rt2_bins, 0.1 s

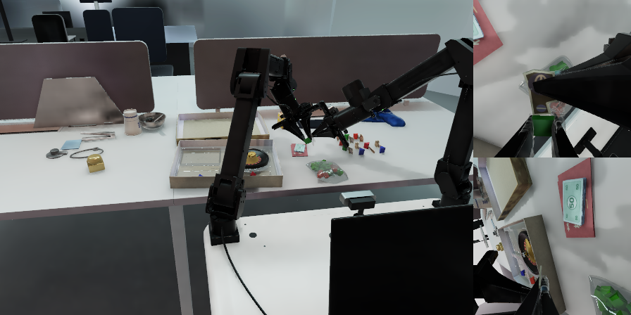R 328 -31 93, 34 73 -59, -32 -50 -80, 1. L 305 0 98, -34 -46 -82, -46 -67 57, 20. Camera -619 366 559, 87 -13 -48, -15 -99 0

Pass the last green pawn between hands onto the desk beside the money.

0 127 128 126 127 129 129 255 128 128 128 128 128 128 225
